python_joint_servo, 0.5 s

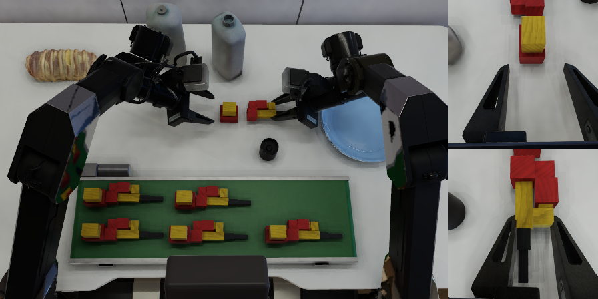R joints 10 137 -97 38 47 -71, 408 -125 25, 0 76 -65, 100 -1 -1, 31. L joints -26 137 -103 30 -45 53, 399 21 48, 1 -77 -64, -100 -1 0, 53. Camera 1 2 865, 35 -2 -94, 0 -100 2
right.servo_j([0.175, 2.396, -1.687, 0.655, 0.826, -1.237])
right.gripper.move(0.031)
left.servo_j([-0.452, 2.384, -1.806, 0.523, -0.779, 0.930])
left.gripper.move(0.053)

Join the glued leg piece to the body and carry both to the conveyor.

right.servo_j([0.191, 2.399, -1.660, 0.596, 0.822, -1.196])
right.gripper.move(0.000)
left.servo_j([-0.485, 2.432, -1.855, 0.515, -0.760, 0.912])
left.gripper.move(0.054)
